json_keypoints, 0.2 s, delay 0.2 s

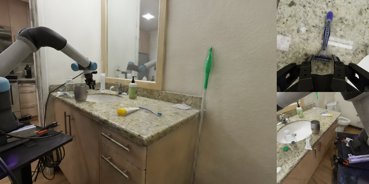R 828 15 43, 26 -10 -96, -34 -94 0, 37. Camera -440 -732 230, 97 20 -15, 21 -98 3
{"arm": {"points": [796.5, 26.6, 158.2, 837.4, 42.2, 42.8, 817.9, -11.7, 42.9]}}

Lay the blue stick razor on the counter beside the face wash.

{"arm": {"points": [796.8, 26.7, 148.9, 840.3, 49.1, 33.6, 815.7, -18.6, 33.6]}}
